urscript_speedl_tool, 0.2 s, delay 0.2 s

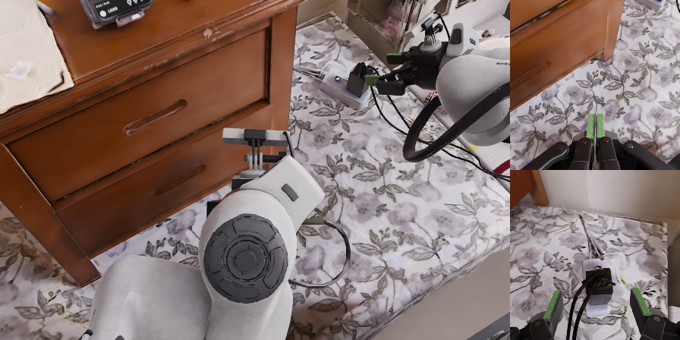R 271 791 747, -63 54 55, 66 0 75, 74. L 0 649 339, 2 82 57, 100 -1 -2, 0. Camera 924, 0 85 52, 100 0 0

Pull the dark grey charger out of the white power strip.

speedl(in_tool([-0.040, 0.003, 0.069, -0.02, -0.01, 0.02]), a=5) # right
rq_move(33) # right
speedl(in_tool([0.000, 0.000, 0.000, 0.00, 0.00, 0.00]), a=5) # left
rq_move(255) # left
